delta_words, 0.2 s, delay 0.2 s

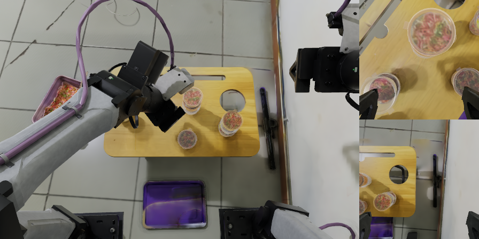R 258 403 225, -2 88 47, 100 1 2, 90. L -20 597 238, 38 89 27, 61 -2 -79, 81. Camera 717, 1 95 31, 100 -1 0

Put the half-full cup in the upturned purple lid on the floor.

R right 0 L left 42 down 25 away 42 tipnear 8 cw 6 tipleft 10 open 1
